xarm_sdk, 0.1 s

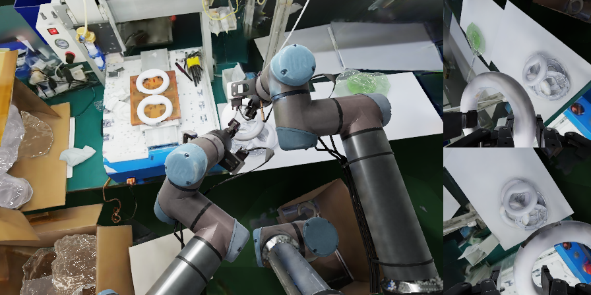R 431 -309 405, 40 -8 -91, -49 82 -29, 52. L 386 -210 367, 36 -61 -71, -14 72 -69, 29. Camera 93 -1 1033, 36 -22 -91, -51 -86 0
right.set_servo_cartesian([430.6, -309.4, 405.0, -162.6, 17.1, -143.6])
right.set_gripper_position(500)
left.set_servo_cartesian([385.5, -209.5, 366.7, -135.9, 10.2, -159.4])
left.set_gripper_position(280)

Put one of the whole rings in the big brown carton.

right.set_servo_cartesian([429.0, -306.3, 413.0, -162.8, 16.9, -143.9])
right.set_gripper_position(506)
left.set_servo_cartesian([385.5, -209.9, 366.9, -135.8, 10.1, -159.4])
left.set_gripper_position(0)
